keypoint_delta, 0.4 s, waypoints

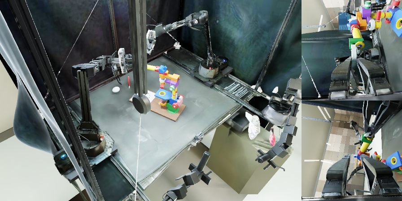R -12 695 1113, -9 -8 -99, -16 98 -7, 22. L -68 727 1046, 98 -6 -18, 6 100 -1, 8. Camera 1017, 0 71 71, 100 0 0

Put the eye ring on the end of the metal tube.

R500500500499505499501496500 L502506501499494498500510499
